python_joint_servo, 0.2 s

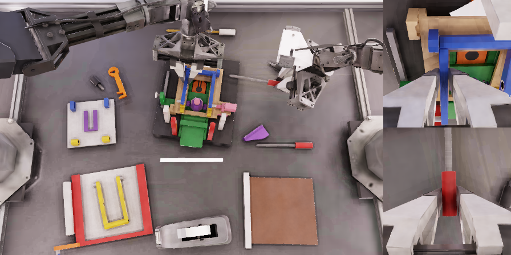R joints -43 -10 55 34 24 -57, 171 -213 64, 11 46 -88, 97 -24 0, 13. L joints 28 38 -22 -13 84 -51, 187 12 67, -29 3 -96, -15 -99 1, 8. Camera -161 14 798, 30 -2 -96, -1 -100 1
right.servo_j([-0.747, -0.176, 0.954, 0.592, 0.421, -0.999])
right.gripper.move(0.013)
left.servo_j([0.494, 0.666, -0.384, -0.230, 1.467, -0.891])
left.gripper.move(0.008)

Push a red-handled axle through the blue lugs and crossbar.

right.servo_j([-0.787, -0.134, 0.912, 0.677, 0.452, -1.148])
right.gripper.move(0.000)
left.servo_j([0.497, 0.655, -0.385, -0.227, 1.468, -0.890])
left.gripper.move(0.000)
